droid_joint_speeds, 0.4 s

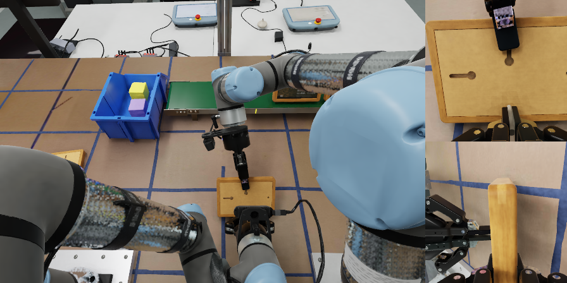R joints 113 -63 97 -79 -84 -73, 296 -70 88, -68 -19 -71, 72 1 -69, 22. L joints -158 -117 -132 -4 129 -62, 216 -73 49, 67 1 -74, 1 -100 0, 7. Camera 3 -7 746, 56 4 -83, 2 -100 -4

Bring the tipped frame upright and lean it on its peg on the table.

[0.00, 0.00, 0.00, 0.00, 0.00, 0.00, 1.00, -0.01, 0.13, -0.02, -0.11, -0.01, 0.01, 0.50]
